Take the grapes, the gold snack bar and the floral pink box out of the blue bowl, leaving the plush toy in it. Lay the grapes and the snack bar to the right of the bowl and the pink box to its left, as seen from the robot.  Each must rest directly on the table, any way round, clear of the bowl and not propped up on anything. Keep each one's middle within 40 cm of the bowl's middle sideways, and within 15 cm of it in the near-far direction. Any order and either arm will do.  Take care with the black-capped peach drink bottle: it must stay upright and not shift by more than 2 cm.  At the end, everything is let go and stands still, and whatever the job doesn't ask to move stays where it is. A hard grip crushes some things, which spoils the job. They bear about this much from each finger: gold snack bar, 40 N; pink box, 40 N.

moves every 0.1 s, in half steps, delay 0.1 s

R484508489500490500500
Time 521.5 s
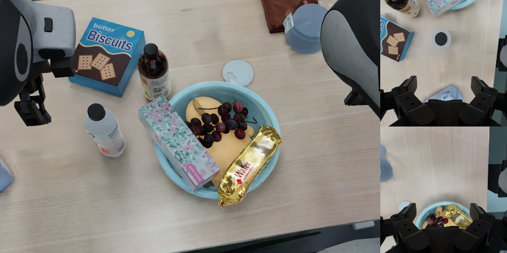C568 R567665338499600498506498400085e577578221 L441662329497600501510501401085e453578211

R466516476500482500500
R447524464502476500500
R444526462502474500500
R459520470500480500500
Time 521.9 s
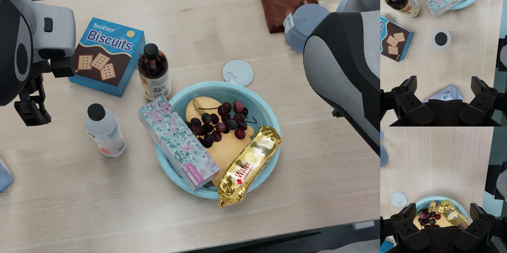C568 R558669332499600498523498403085e579580218 L441662329497600501510501401085e453578211

R458522472500478500500
R454524471502472500500
R458524472502480500500
R460528473502480500500
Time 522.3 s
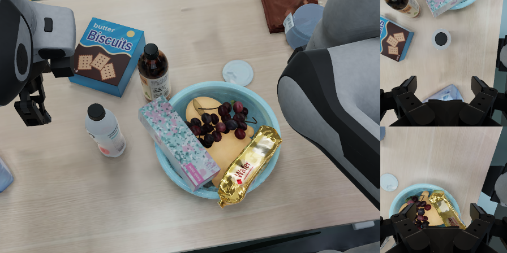C568 R549674326500600498539499408085e583581216 L441662329497600501510501401085e453578211

R460532473500472500500
R464528475500478500500
R467532478502480500500
R465536478502474500500
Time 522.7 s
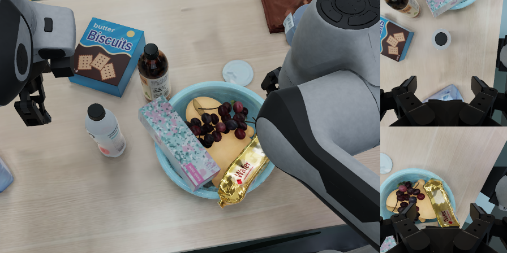C568 R542679321500600499554499416085e587582216 L441662329497600501510501401085e453578211

R467536478502480500500
R471538483500482500500
R476538488500480502500
R471546483500480502500
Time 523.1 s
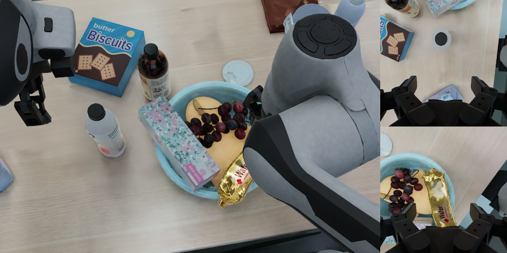C568 R536687317500600499567499426085e589581218 L441662329497600501510501401085e453578211

R482528489502488500500
R489520494500490500500
R491520496500490500500
R489526494500490500500
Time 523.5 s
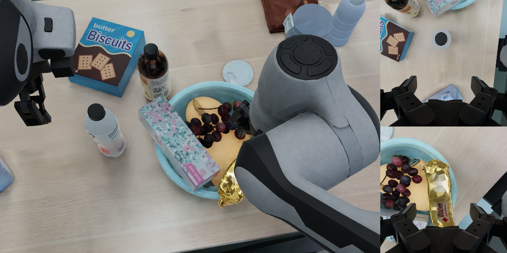C568 R533693315500600499574499432085e589579222 L441662329497600501510501401085e453578211

R491522494500492500500
R492514497500492500500
R492514497500494500500
R492516497500494500500
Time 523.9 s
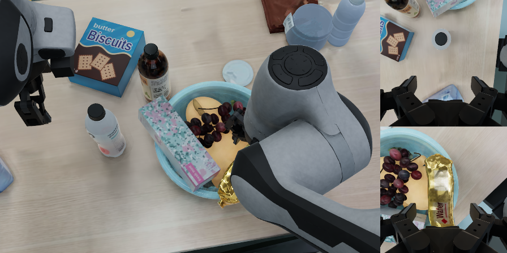C568 R532696314501600500577499436085e588577226 L441662329497600501510501401085e453578211

R492516497500494500500
R492514497500494502500
R494508497
R498502498
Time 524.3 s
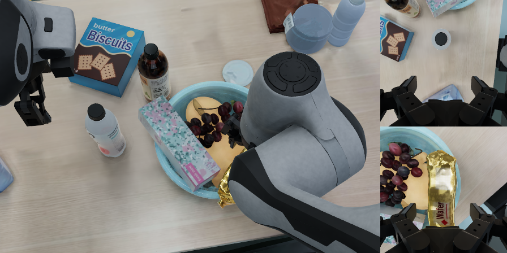C568 R531699313500600500580500439085e587576228 L441662329497600501510501401085e453578211

hold
hold
R498522502
R495544503
R495560503
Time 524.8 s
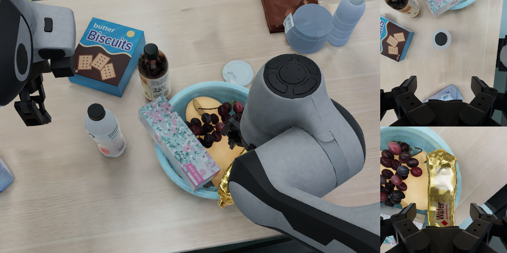C568 R531703313500600500580500439085e585575231 L441662329497600501510501401085e453578211

R495554503
R498540502
R502534502e423498500
R500520500502500500460e431506477
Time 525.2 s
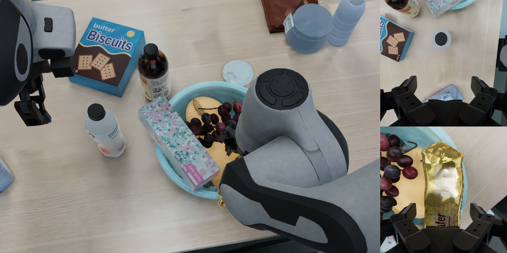C568 R531712314500600499579499439085e575572239 L441662329497600501510501401085e453578211

R500510500502500500460
R498502500502500500460
R500500502500500500460
R502500500500500500460e500500502
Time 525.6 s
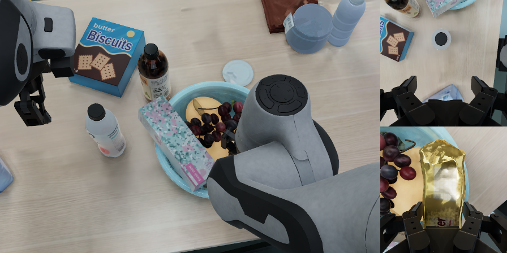C568 R531713314500600500579500439053e568572237 L441662329497600501510501401085e453578211

R500500500500500500460
R500500498500500500460
R500502500500500498460
R500484500500500500460e513504482
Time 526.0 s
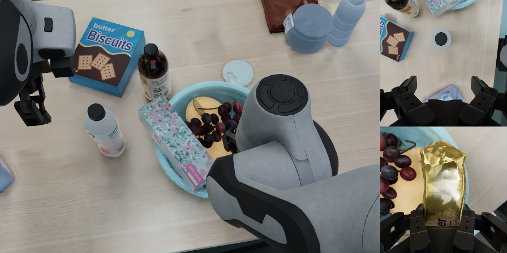C568 R531713314500600500579500439046e569573234 L441662329497600501510501401085e453578211

R500468500e523510461
R500442500
R500430498
R512422500
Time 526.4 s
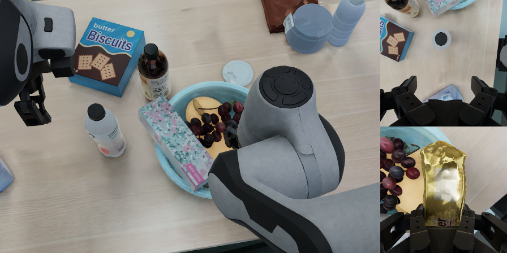C568 R531704314500600500579500439046e572576225 L441662329497600501510501401085e453578211

R522422504
R518454503
R508484503
R500506500
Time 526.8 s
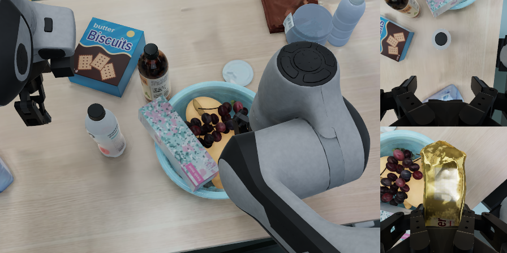C568 R534693314500600500579500439046e576582213 L441662329497600501510501401085e453578211

hold
hold
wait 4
R530500505
R559502513
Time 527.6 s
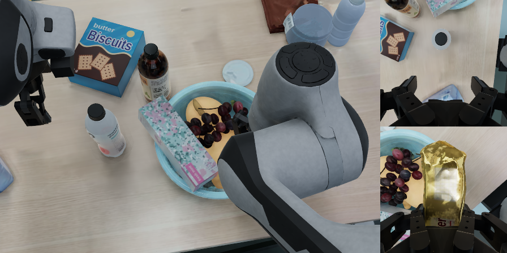C568 R535694315500600500580500439046e576582213 L441662329497600501510501401085e453578211

R559502511
R553502510
R555500510
R574500515
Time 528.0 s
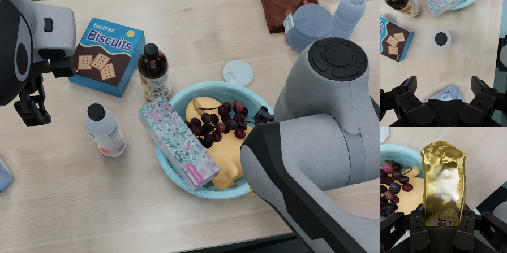C568 R547694317500600500580500439046e567586210 L441662329497600501510501401085e453578211

R576502516
R567504512
R561506513
R563516513
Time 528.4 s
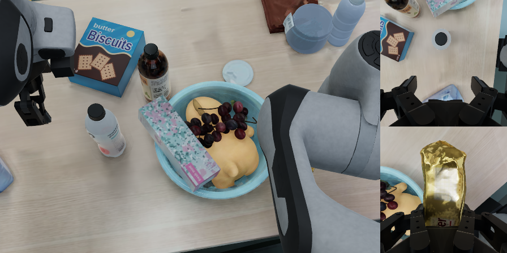C568 R563695320500600500579500439046e541594209 L441662329497600501510501401085e453578211

R561526513
R561534513
R549546513
R530560512
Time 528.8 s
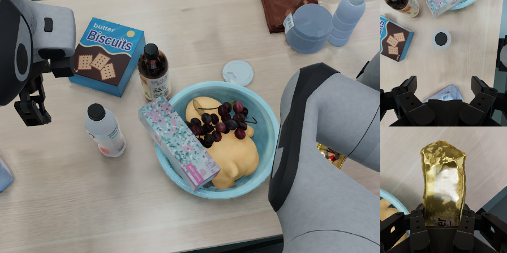C568 R575701322500600500579500439046e528594222 L441662329497600501510501401085e453578211

R527564509
R519566507
R507570507
R499568506
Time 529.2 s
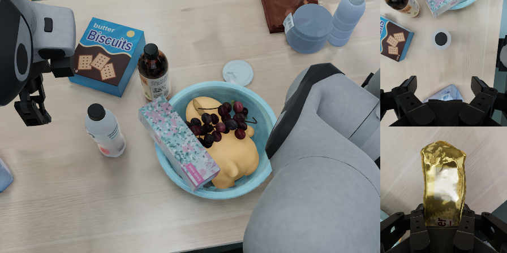C568 R579715323500600500580500439046e526588239 L441662329497600501510501401085e453578211

R501542504
R501532504
R497532504e520486556
R498536502e527482564
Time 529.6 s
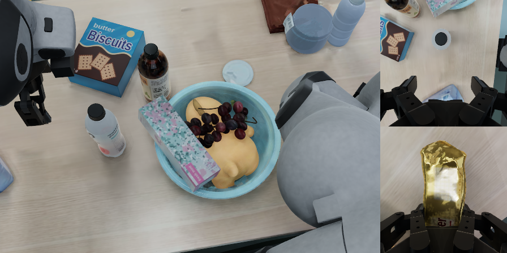C568 R578724323500600500580500439045e534580254 L441662329497600501510501401085e453578211

R501528504
R499522504
R498518502
R500516502
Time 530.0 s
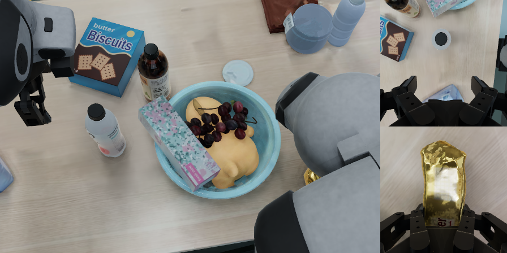C568 R579728323500600500580500439045e540578264 L441662329497600501510501401085e453578211

R500514502
R498516502e511500530
R500512502e498504520
R500506502500500500527
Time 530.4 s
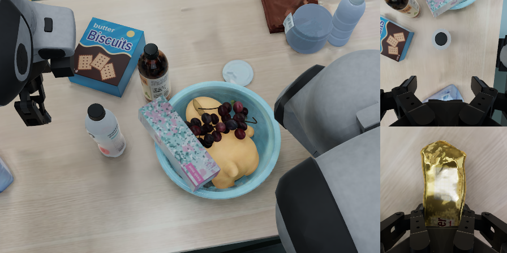C568 R579731323500600500579500439045e543577269 L441662329497600501510501401085e453578211

R499502504500500500527
R498502500500500500527
R498502500500500500519
R500500502500500500510
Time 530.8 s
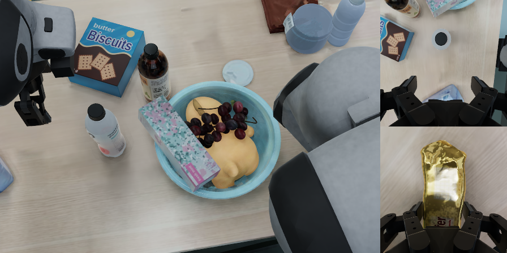C568 R579731323500600500580500440070e542577270 L441662329497600501510501401085e453578211

hold
hold
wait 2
R500474500 L523506498500510500500
R500446500 L543512498500520500500
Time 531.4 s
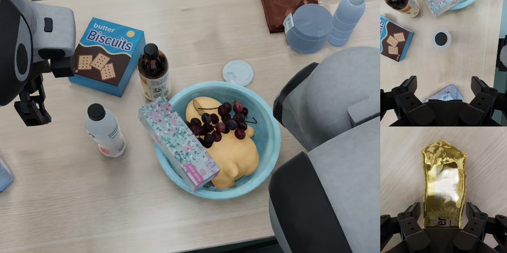C568 R579730324500600500580500439072e538579264 L442662329497600501507501400085e453578210

R496424497500504500513e410542346 L562518497500524500500
R495420495500506498513 L558518496500524498500
R501426494500506500510 L556516496500524498500
R500430502500508502500 L555516498500524498500
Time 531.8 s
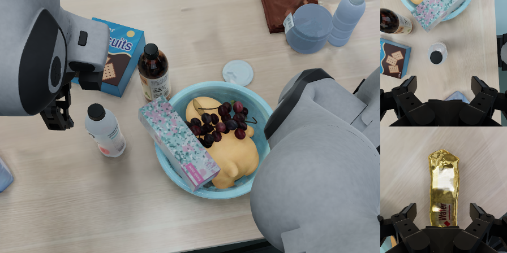C568 R579715323501600500578499437085e525588242 L454665328498600501489501401085e450578210

R497428508500510502500 L557516498500524500500
R492428509500510500500 L557518498500522500500
R489430516500508500500 L555520498500524498500
R486436524500508502500 L555520498498524498500
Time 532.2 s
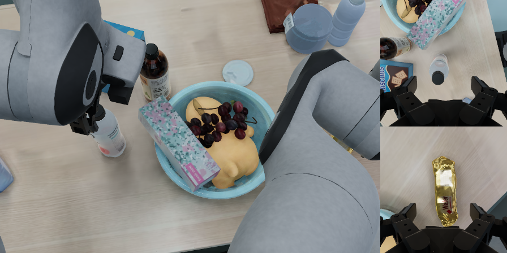C568 R578701326501600501573500432085e520596231 L466669327498600502471501404085e448577212

R484438532498510502500 L551520497498524498500
R485444540498510502500 L557526500500528500500
R481452547500508500500 L563532499500532500500
R484472534 L543526498498520500500
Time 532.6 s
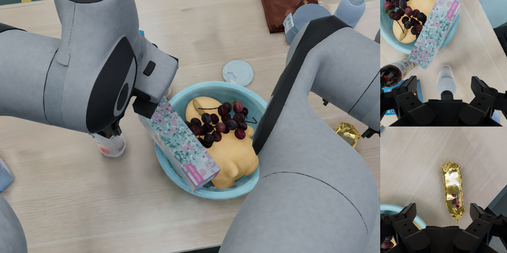C568 R574689334500600501568500427085e518598231 L478674327499600501451501413085e446575216

R494492511 L539530499498520498500
R501504496 L542534501500530498500
L541532497500522498500
L535538498498518500500
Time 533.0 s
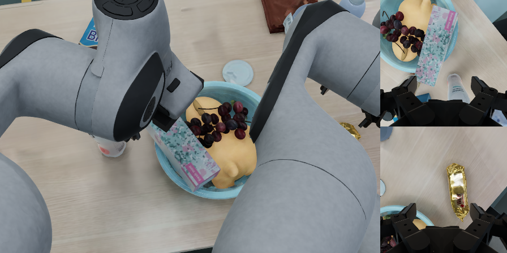C568 R574688335500600500568500426085e517597233 L486681326499600501438500422085e446573222

L528536501498522500500
Re491508503 L536544500500522500500
Re489510502 L522528500500512498500
L510518500500510498500
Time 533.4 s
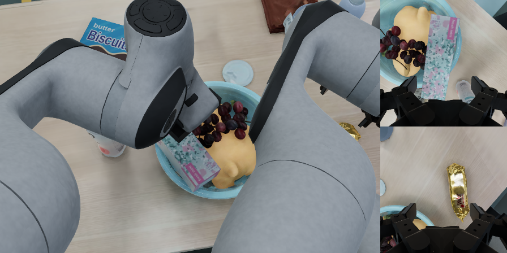C568 R573688335500600500568500427085e517598233 L492688326499600501428500431085e447571229

L508518499500512500500
L514526499500510500500
L512524500500508500500
L506516501500508500500
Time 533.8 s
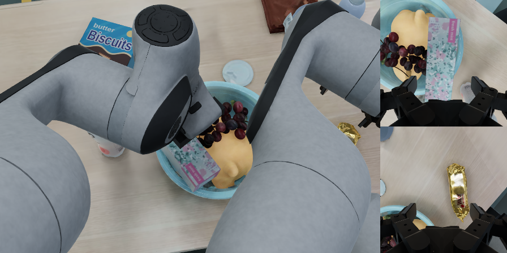C568 R573688335500600500568500427085e516598233 L493692326500600500423500436085e448571232

L506514501500506500500
L508514499500506500500
Re489510504 L508516501500506500500
Re487512506 L506514501500506500500
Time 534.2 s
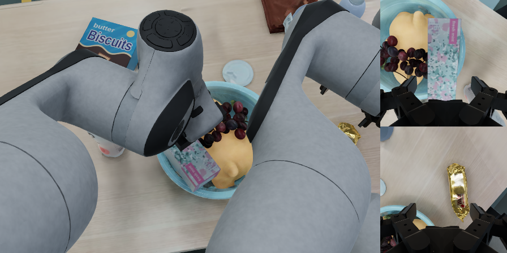C568 R573688335500600500568500427085e516599233 L495694325500600500420500440085e449570234

L504508501
hold
hold
hold
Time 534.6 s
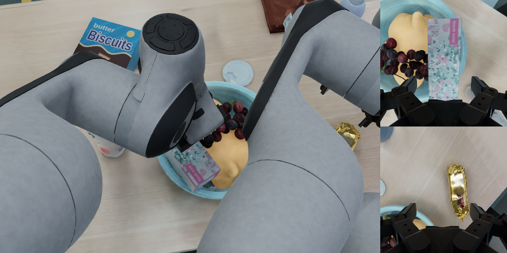C568 R573688335500600500568500427085e515600234 L495695326500600500419500441085e450570237

L498522498
L497544495
L497558495
L500554500
L502538502
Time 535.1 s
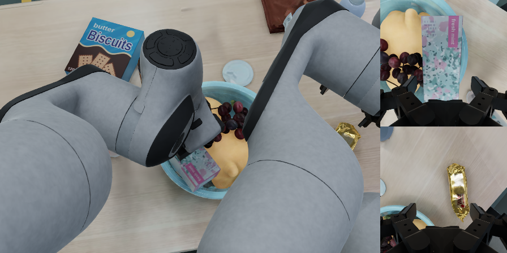C568 R573688335500600500568500427085e515600234 L495705325500600500419500441085e452570242

L500534502
L500520502500500500460
L500510502500500500460
L500502502500500500460
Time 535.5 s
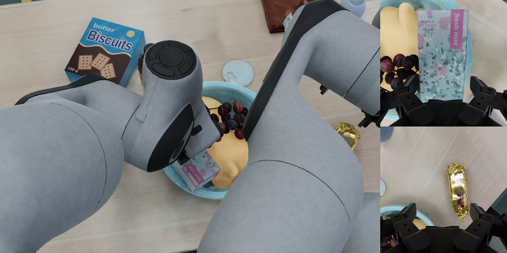C568 R573688335500600500568500427085e515600233 L495709325500600500419500441073e454570247

L500500502500500500460
L498502500500500500460
L498502500500500500460
L498502500500500500460
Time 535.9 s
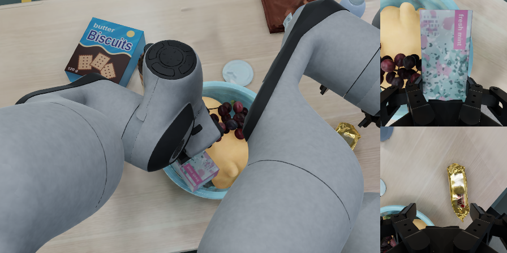C568 R573688335500600500568500427085e515600233 L495709325500600500419500441057e454570247

L498502500500500500460
L498488500500500500460
L498472500
L498448498
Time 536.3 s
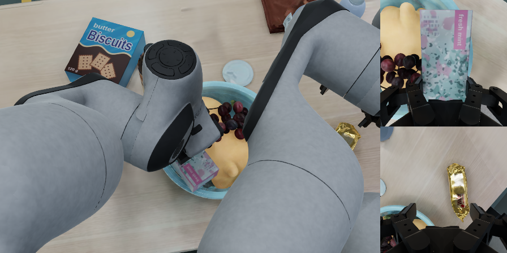C568 R573688335500600500568500427085e515600233 L495707325500600501419500441056e453570244

L500434498
L504420489
L505412483
L507412475
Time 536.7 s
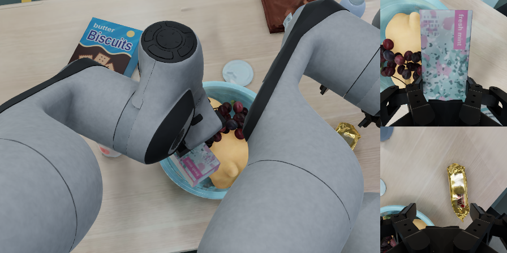C568 R573688335500600500568500427085e515600233 L495692323500600501419501442056e448571232

L505420474
L505458485
L503486494
L502506502
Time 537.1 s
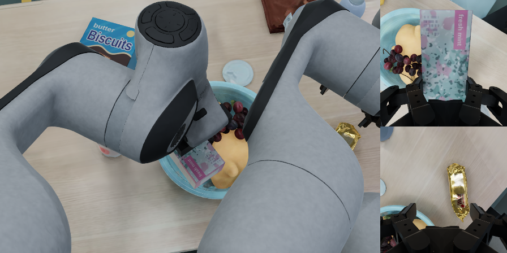C568 R573688335500600500568500427085e515600233 L495682320500600501419500441056e444573221

L502502502
L502496500
hold
hold
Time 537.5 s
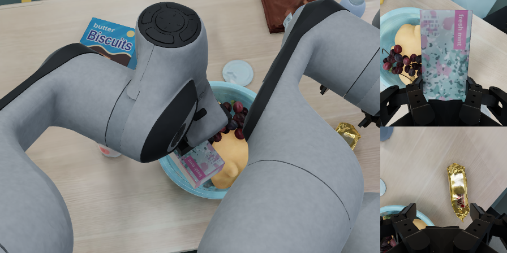C568 R573688335500600500568500427085e515600233 L495682320500600501419500441056e444573222

hold
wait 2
L485470491500498500490
L471438481
L452432475500496500490
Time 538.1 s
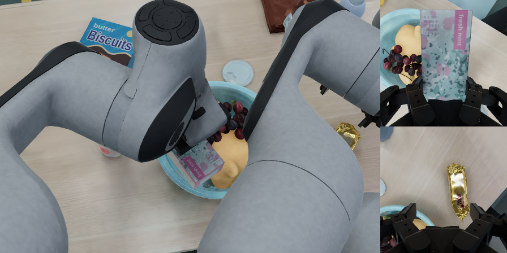C568 R573688335500600500568500427085e515600233 L493676318501600500420501441056e442575217

L441454477
L438476483500496502490
L434484484
L430488483500496502490
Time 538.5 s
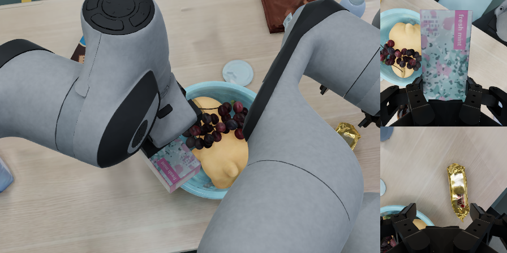C568 R573688335500600500568500427085e515600233 L481668314500600500421500438056e437582205

L426500485
L454502494
L457500492502498500490
L443500490
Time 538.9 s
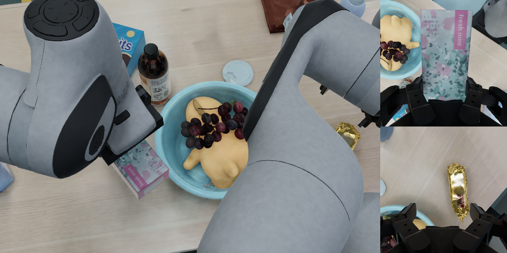C568 R573688335500600500568500427085e515600233 L471668312500600500422500437056e436587197

L419502486500496500490
L451502491
L457504492502498502490
L447504490
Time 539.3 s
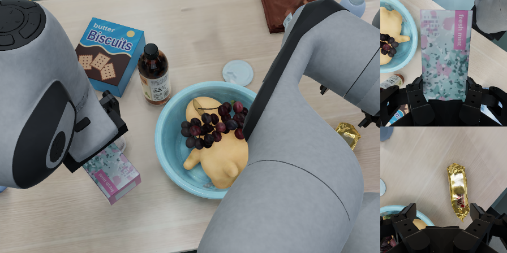C568 R573688335500600500568500427085e515600233 L459668309501600500424500436056e437592191

L421504486502496502490
L451502491
L458516495500498500490
L452530494500496500490
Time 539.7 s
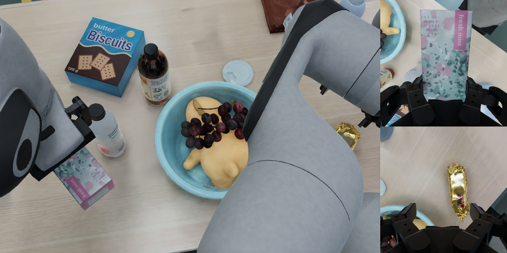C568 R573688335500600500568500427085e515600233 L448669307500600500425500434056e440595187

L431538490
L444548494502498498490
L462558497503498496490
L469570501505500497490
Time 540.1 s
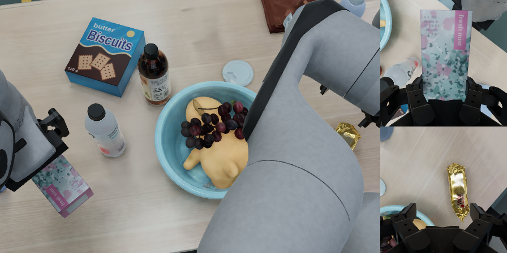C568 R573688335500600500568500427085e515600233 L437678305503600501427502432056e440596186

L477572504505500497490
L487572506
L501572508503500494490e190680505
L505550507e262672504
